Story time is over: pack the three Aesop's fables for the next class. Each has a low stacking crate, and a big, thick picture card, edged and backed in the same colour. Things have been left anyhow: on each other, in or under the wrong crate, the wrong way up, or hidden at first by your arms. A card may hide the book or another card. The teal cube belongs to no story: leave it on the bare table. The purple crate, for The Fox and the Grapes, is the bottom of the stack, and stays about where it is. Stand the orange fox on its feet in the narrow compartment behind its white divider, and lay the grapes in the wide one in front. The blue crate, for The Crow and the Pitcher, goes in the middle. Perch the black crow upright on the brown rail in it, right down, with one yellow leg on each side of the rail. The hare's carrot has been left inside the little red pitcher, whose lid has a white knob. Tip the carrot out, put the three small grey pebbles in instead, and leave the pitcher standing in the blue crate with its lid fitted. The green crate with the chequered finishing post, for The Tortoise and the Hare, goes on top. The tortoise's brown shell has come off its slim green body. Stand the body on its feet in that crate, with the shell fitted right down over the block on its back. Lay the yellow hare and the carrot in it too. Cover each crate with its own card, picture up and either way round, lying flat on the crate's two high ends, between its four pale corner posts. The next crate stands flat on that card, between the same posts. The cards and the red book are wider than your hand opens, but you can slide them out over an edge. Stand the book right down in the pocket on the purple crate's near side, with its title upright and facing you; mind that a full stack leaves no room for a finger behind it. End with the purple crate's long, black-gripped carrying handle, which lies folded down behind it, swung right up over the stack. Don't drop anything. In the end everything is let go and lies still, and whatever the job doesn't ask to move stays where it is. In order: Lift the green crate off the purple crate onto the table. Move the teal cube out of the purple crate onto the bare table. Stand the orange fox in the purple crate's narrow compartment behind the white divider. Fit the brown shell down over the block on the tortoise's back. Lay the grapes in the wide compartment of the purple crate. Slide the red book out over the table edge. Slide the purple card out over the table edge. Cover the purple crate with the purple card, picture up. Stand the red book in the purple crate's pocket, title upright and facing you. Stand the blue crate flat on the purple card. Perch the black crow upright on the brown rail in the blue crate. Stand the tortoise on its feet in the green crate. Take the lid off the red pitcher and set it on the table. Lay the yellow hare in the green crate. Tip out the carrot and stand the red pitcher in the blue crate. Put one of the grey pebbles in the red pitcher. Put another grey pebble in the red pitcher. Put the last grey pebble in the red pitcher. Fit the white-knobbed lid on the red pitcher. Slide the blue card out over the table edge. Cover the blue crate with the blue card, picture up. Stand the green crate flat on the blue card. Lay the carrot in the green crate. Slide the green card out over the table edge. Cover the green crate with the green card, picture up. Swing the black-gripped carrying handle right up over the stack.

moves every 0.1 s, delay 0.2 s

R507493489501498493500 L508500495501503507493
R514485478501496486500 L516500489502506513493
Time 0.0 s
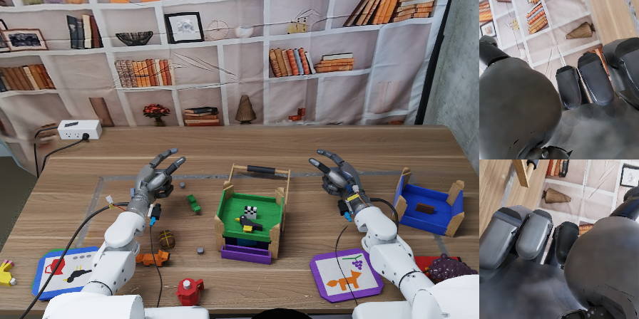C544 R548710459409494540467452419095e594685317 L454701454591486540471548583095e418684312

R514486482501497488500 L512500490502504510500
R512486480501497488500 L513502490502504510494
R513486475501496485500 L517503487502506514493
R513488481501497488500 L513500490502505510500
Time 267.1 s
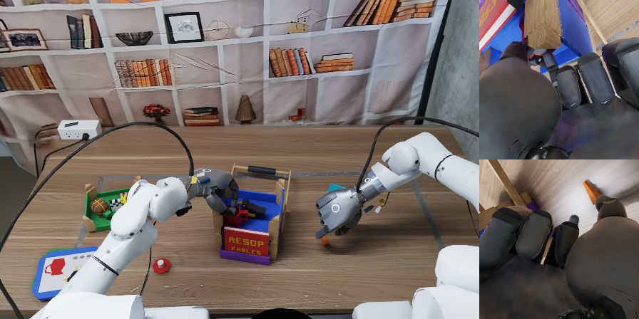C544 R555734414497594534599500510032e612641351 L490710417526597495510502599018e410680311

hold
hold
hold
hold
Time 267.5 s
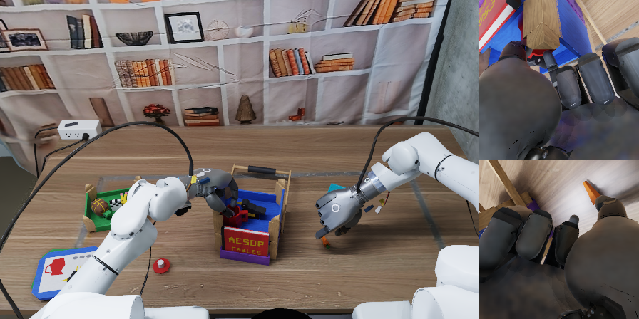C544 R555734414497594534599500510032e612641351 L490710417526597495510502599019e410679312

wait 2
L500489499
L500478500
L499458502501502501500
L497445504502502503500
L483455501503502503500
L472471495503503503500
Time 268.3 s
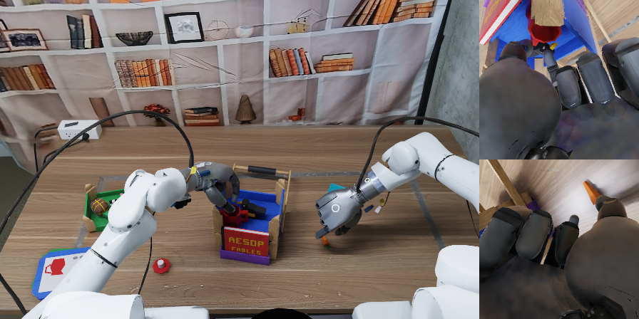C544 R555734414497594534599500510032e612641351 L490698416524597493512504599019e408677314

L468487494502502504500
L469501492501501503508
L467512490501501502508
L464518489500501502500
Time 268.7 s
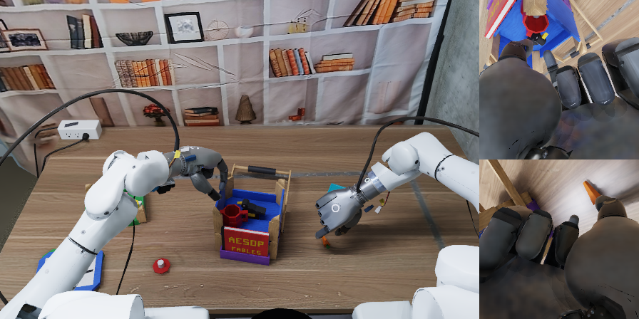C544 R555734414497594534599500510032e612641351 L481690413520598495516501599023e402673312

L475514493
L476514493499499502505
L472515490500501502500
L465519489
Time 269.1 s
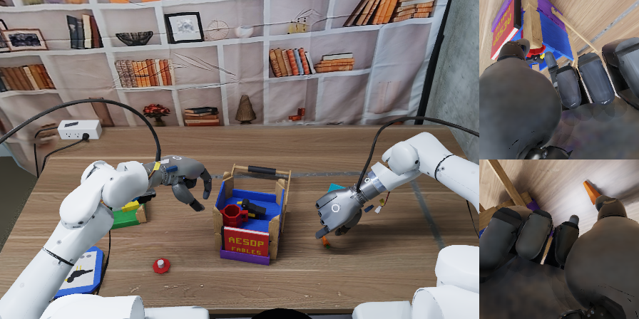C544 R555734414497594534599500510032e612641351 L471695409519598496518501598028e397670304

L476514493
L476514493500500502500e490490485
L472516490e489488482
L464521488500500503500
